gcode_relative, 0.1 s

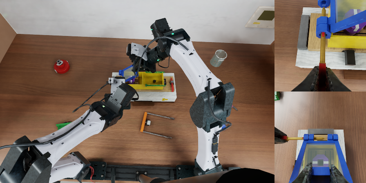R 398 43 214, -2 69 -73, 100 3 0, 19. L 308 106 133, 71 1 -70, 3 -100 2, 7. Camera -32 33 836, 45 0 -89, 3 -100 2

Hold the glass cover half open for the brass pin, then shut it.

T1 G91 G1 X0.0 Y0.0 Z0.0 A0.0 B0.0 C0.0 S15.3
T2 G91 G1 X1.1 Y0.0 Z0.0 A0.0 B0.0 C0.0 S0.0
